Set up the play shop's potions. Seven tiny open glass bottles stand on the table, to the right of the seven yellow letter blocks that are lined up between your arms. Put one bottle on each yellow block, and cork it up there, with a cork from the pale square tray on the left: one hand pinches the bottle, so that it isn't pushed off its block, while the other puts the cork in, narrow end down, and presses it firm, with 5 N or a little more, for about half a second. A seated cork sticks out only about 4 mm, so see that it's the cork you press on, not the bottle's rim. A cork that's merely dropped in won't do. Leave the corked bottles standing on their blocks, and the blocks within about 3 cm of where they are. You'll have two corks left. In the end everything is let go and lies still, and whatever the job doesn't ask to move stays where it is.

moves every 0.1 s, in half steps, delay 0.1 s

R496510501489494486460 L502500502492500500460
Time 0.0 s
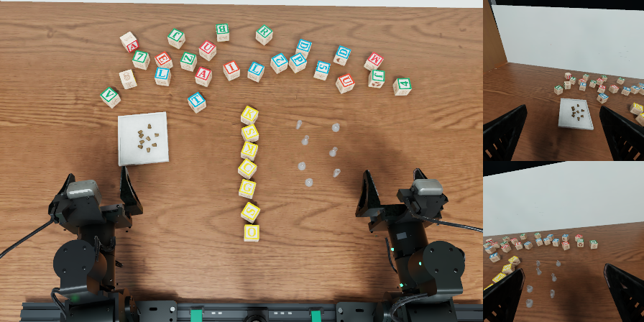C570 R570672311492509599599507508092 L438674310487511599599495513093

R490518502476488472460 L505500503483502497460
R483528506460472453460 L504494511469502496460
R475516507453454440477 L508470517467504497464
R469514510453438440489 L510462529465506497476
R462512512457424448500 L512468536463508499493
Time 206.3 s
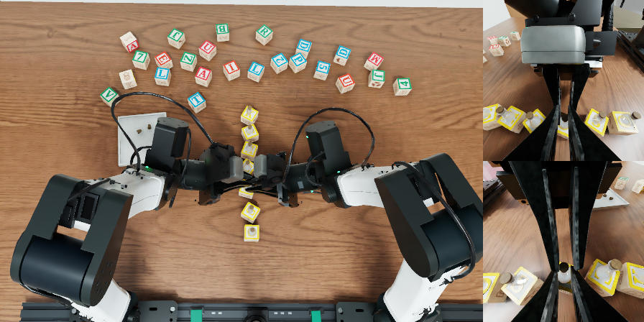C570 R506708314410543497497501600017 L508701316592540503503501400014

L500500502502500500485
L500502502500500500485
L500508500
L500512498496500501500
L499516496494500501500
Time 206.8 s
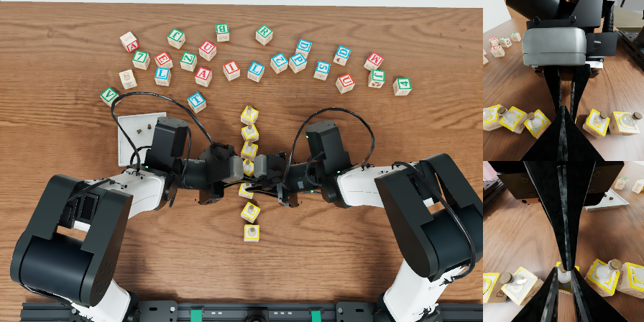C570 R506708314410543497497501600017 L508700316592540504503502400000

L499520494492500502500
L496524493490500502500
L496528491488500502500
L494534489487500505500
L494538489487498507500
L490544490488496511500
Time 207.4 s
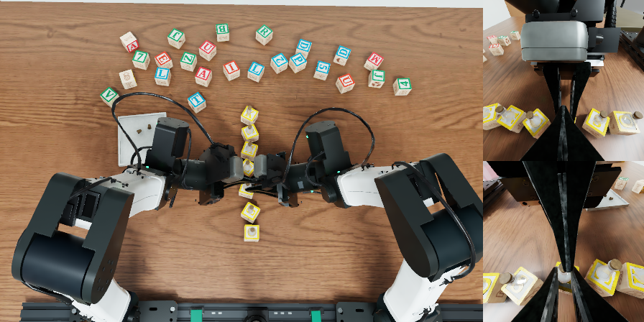C570 R506708314410543497497500600017 L508702316591541503504500400000

L488550490486494513500
L486556491487492515500
L482562489485492517500
L480564490486490519500
L480564492486490519500
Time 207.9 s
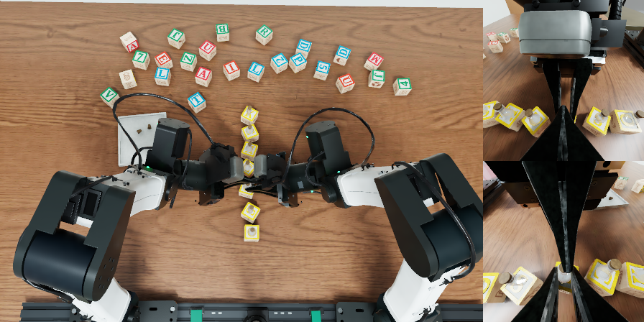C570 R506708314410543497497500600017 L508702316591541504504500400000

L480564490486490519500
L480564490486490519500
L480564490486490519500
L480562490486490519500
L480562490486490519500
L480562490486490519500
L480562490486490519500
L480562490486490519500
L480562490486490519500
L480562492486490519500
L478570490484490522500
L475576489482488524500
L475576489482488524500
L475576489482488524500
L475576489482488524500
L475576489482488524500
L475576489482488524500
L475576489482488524500
L475576489482488524500
L475576489482488524500
L475576489482488524500
L475576489482488524500
L475576489482488524500
L475576489482488524500
L486544493488494513500
L497512495496500501500
L500496498500502498500
L502480502505502495500
L503468504509502494500
R501504504 L503462504511502494500
R504508507501504496500 L503456504515502493500
R504508507501504496500 L503454504515502493500
R502506508501504496518 L484460501509502496500
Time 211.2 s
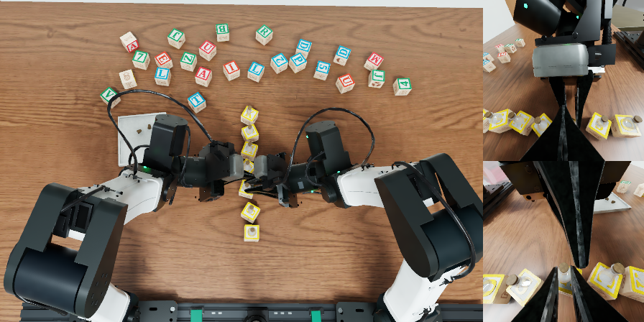C570 R505707314409540495495501600017 L509695317592538507504509400000

R502502508503504495518 L465470497
R500486510508504498510 L463478499
R499470515512504500500 L469478510509504494500
R500454512517504503500 L469478510505506495500
R502448508519504502500 L465478509501506496500
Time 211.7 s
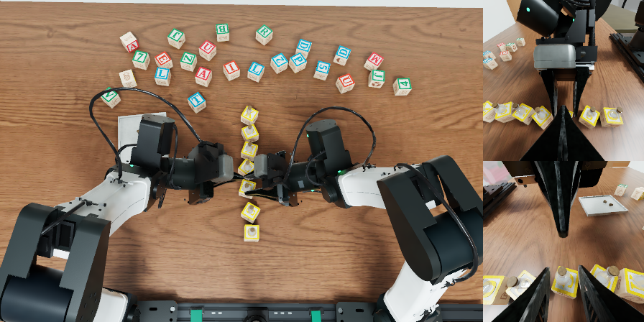C570 R505704315408539497495496600034 L502694314591540505505501400000

R502452502517504503500 L458476515504504497500
R505462495515504501500 L457476517507506496500
R523482493504504497500 L453480522510506498530
R540496496494504493500 L450484527512506500530
R566502501488504490500 L445490532513506502517
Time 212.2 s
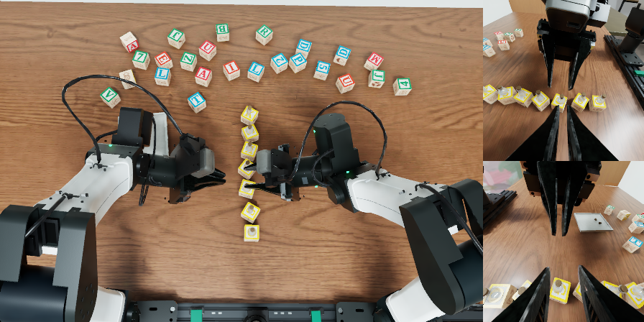C570 R507696314408539499496493600034 L493691314590543501505492400029

R584490509490500492500 L442490536515506503500
R597466535503496495500 L439492543517506505500
R603448554518492496500 L436498546518506509500
R596448568530490498500 L441502543518506509500
R587462568534486495500 L447504539516504509500
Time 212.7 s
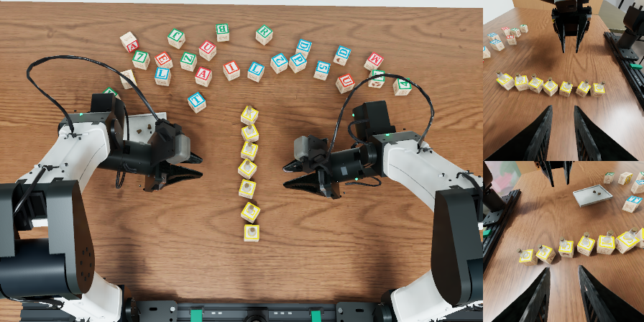C570 R528692318412546495502514599034 L482688319588547500504493400029

R568476555531486494500 L457506531512504508500
R556486544529488492500 L464506526509504506500
R533500524521490492500 L477508517507502503500
R519508512513492493500 L484508513
R509512504507494494500 L488508511
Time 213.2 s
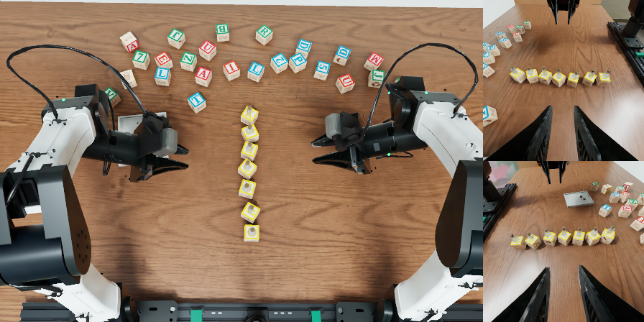C570 R538687326412548497498501600034 L477688322586550501502498400029

R509510502503496495500 L490506510
R509510502 L490506512
R509508502 L492504510
R507508503 L495502507
R504504501
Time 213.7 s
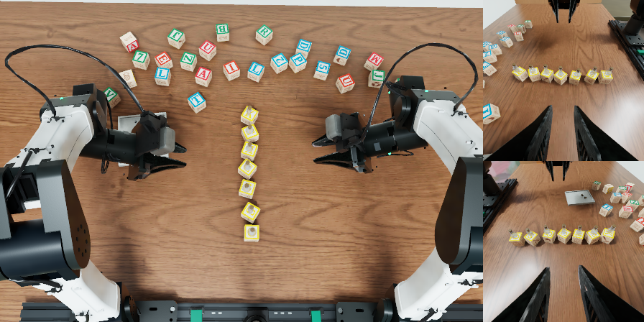C570 R538688326413549496496500600034 L476689323586550502502499400029

hold
hold
hold
hold
hold
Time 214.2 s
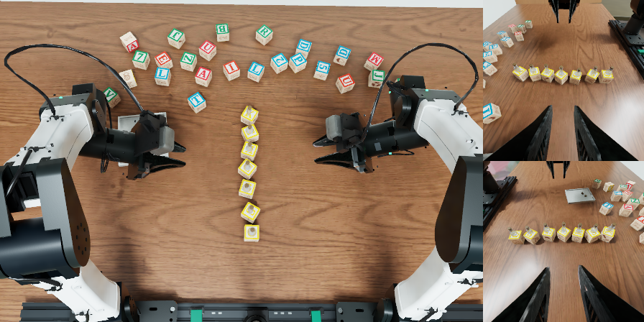C570 R539688326414550496496500600034 L476689323586550501502499400029

hold
hold
hold
hold
hold
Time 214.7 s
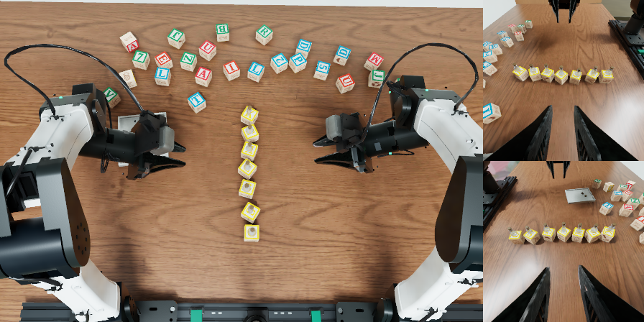C570 R539688326414550496496500600034 L476689323587550501502499400029

hold
hold
hold
hold
hold
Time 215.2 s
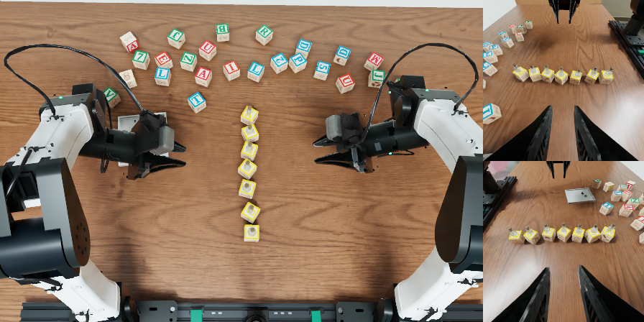C570 R539688326414550496496500600034 L476689323587550502502499400029

done
